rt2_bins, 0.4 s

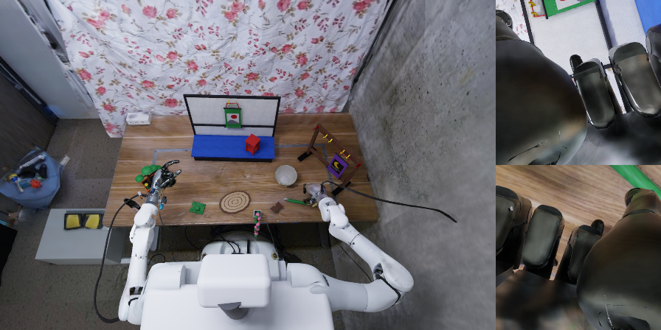R 442 -349 75, 2 24 -97, -97 23 4, 35, tips 0 -149 240, 1 -193 240, 9 -149 145, 31 -152 139, 49 -153 126. L 520 284 254, 42 -88 23, 84 28 -46, 70, tips -41 132 229, -41 216 227, -17 158 128, 3 162 122, 21 171 111. Camera -80 -21 1379, 48 -2 -88, -2 -100 1

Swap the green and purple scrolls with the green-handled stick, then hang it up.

0 119 120 112 91 128 131 153 128 128 128 128 128 128 128 128 128 128 128 128 128 128 128 128 127 129 129 128 128 58 128 128 128 128 128 128 128 128 128 128 128 128 128 128 128
